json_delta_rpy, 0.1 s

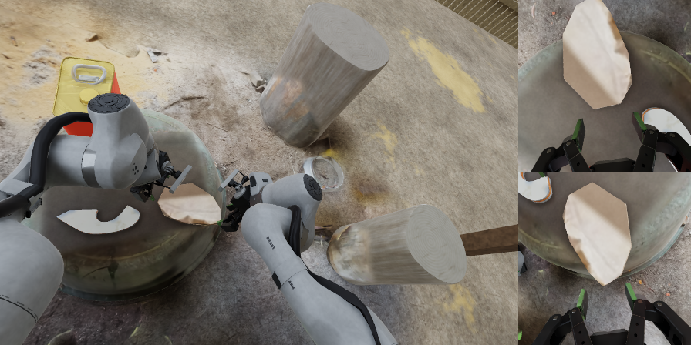R 519 13 284, -6 41 -91, 93 -30 -20, 63. L 552 235 292, -4 -23 -97, -98 17 0, 78. Camera 292 112 1028, 48 -21 -85, 16 -93 32

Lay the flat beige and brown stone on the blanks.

{"right": {"position": {"x": 0.4, "y": 1.0, "z": -0.5}, "rotation": {"roll": -2.1, "pitch": -1.5, "yaw": 1.4}, "grip": 0.76}, "left": {"position": {"x": 0.2, "y": 0.0, "z": -3.2}}}
